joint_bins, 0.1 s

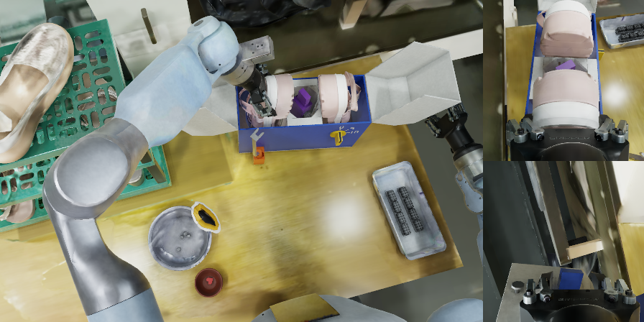R joints -87 54 53 94 146 -20 3, 491 -499 211, 99 7 -14, -16 26 -95, 57. L joints 141 82 -92 -58 -61 20 55, 561 -116 227, -8 -45 -89, -99 17 1, 82. Camera 170 71 1178, 26 -7 -96, -26 -97 0

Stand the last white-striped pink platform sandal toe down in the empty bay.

128 128 128 128 128 128 128 139 128 128 128 128 128 128 128 101
